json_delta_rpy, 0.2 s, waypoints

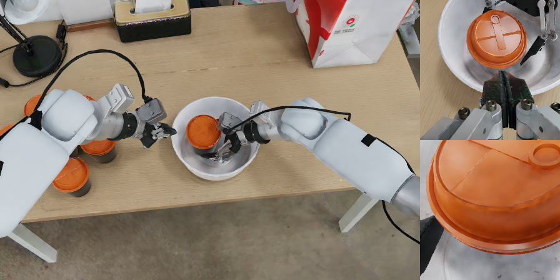R 652 2 40, 26 72 -64, 94 -34 0, 87. L 627 81 161, 22 -61 -76, -94 -34 0, 0. Camera 175 54 1004, 44 -6 -89, -13 -99 0

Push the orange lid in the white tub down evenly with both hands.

{"right": {"position": {"x": -13.5, "y": -38.0, "z": 34.6}, "rotation": {"roll": 0.4, "pitch": -0.2, "yaw": -0.1}, "grip": 0.90}, "left": {"position": {"x": 4.1, "y": -10.7, "z": -4.2}, "rotation": {"roll": -0.1, "pitch": 0.0, "yaw": 1.3}}}
